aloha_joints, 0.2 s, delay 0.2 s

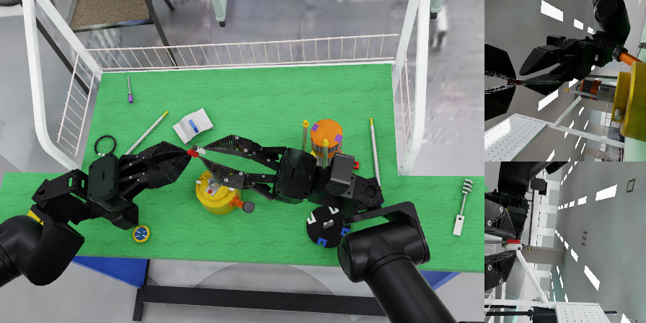R joints -21 -29 51 -65 -54 -41 60, 447 -3 208, 14 95 27, 98 -17 10, 17. L joints -25 46 -65 -83 -114 33 46, 444 35 210, 29 -93 23, 95 26 -16, 5. Camera 160 -200 874, 38 19 -91, 10 -98 -16
[-0.428, 0.802, -1.135, -1.456, -1.993, 0.572, 0.800, 0.06, -0.373, -0.512, 0.893, -1.136, -0.942, -0.710, 1.051, 0.18]

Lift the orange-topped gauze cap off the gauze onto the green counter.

[-0.413, 0.830, -1.139, -1.506, -2.032, 0.574, 0.715, 0.00, -0.365, -0.523, 0.887, -1.128, -0.958, -0.720, 1.074, 0.18]
